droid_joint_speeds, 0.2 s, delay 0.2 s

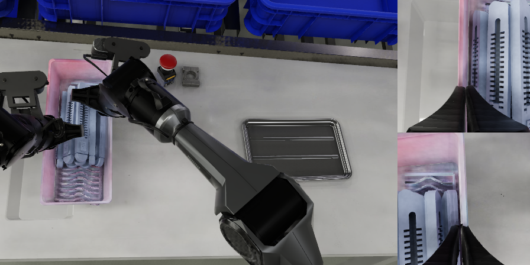R joints 36 118 -103 -10 52 45, 429 -9 136, 42 15 -90, -2 -98 -17, 1. L joints -34 95 -67 17 36 -48, 374 97 133, 47 -12 -87, -1 -99 13, 2. Camera 5 0 875, 43 -20 -88, -10 -98 18

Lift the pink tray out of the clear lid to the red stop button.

[-0.28, -0.22, 0.37, 0.19, -0.17, -0.37, 1.00, -0.29, 0.26, -0.38, 0.11, 0.22, -0.31, 1.00]
